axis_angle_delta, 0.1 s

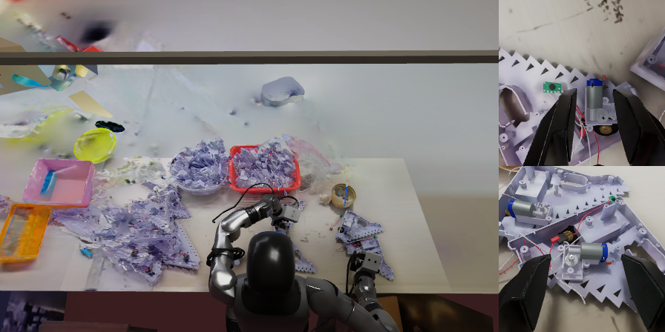R 175 -365 40, 84 -26 -48, -29 -96 2, 58. L 285 -73 40, -16 -43 -89, -95 32 2, 29. Camera -120 45 1102, 54 3 -84, 5 -100 -1

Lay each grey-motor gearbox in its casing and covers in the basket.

right position: 0.2 0.2 1.4; rotation: 0.27 -0.81 -0.51 1.6; gripper: 5.9
left position: 0.1 0.1 0.9; rotation: -0.51 0.83 0.22 0.7; gripper: 3.0
